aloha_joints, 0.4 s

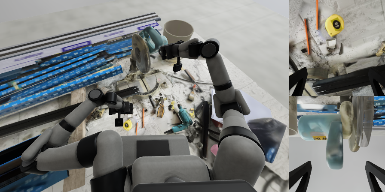R joints -43 29 -11 -113 -97 -71 -35, 586 -69 520, 74 34 -58, -42 91 0, 78. L joints -4 72 -6 -140 -24 -51 -92, 313 188 270, 1 0 -100, -2 100 0, 89. Camera 57 79 946, 48 -4 -88, -2 -100 3
[-0.076, 1.264, -0.109, -2.450, -0.424, -0.895, -1.608, 0.99, -0.751, 0.512, -0.200, -1.970, -1.688, -1.237, -0.612, 0.87]

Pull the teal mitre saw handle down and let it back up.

[-0.076, 1.264, -0.109, -2.450, -0.424, -0.895, -1.608, 1.00, -0.755, 0.517, -0.207, -1.971, -1.714, -1.223, -0.590, 0.87]
